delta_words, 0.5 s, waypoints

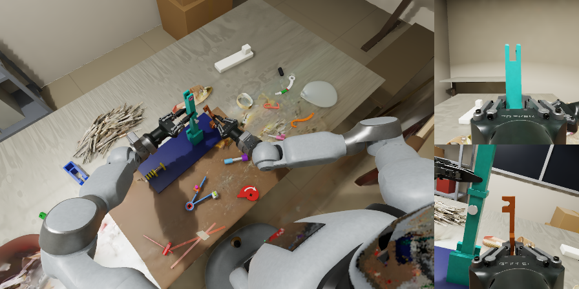R -16 806 522, -63 23 74, 69 -25 67, 9. L -104 712 485, 72 -4 69, 69 0 -72, 28. Camera 960, 0 90 44, 100 0 0

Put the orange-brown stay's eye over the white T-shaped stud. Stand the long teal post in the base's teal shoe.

R left 6 down 2 near 6 tipaway 3 tipright 3 close 9 L right 0 close 11
